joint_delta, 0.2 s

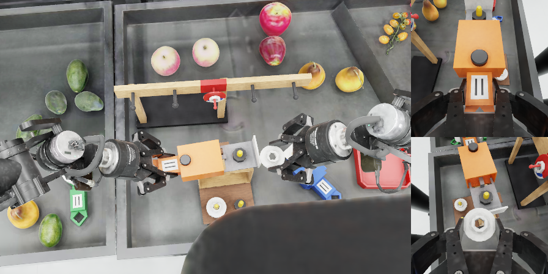R joints 55 -39 13 91 41 -26 -37, 328 -100 265, 6 56 -82, 99 -10 0, 51. L joints -62 36 14 -79 -56 -2 28, 327 122 208, 9 -66 -74, -99 -14 1, 39. Camera 101 48 1053, 33 0 -94, -1 -100 0

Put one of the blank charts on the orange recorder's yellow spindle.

R520522490458496516481494 L487461495531497509518461
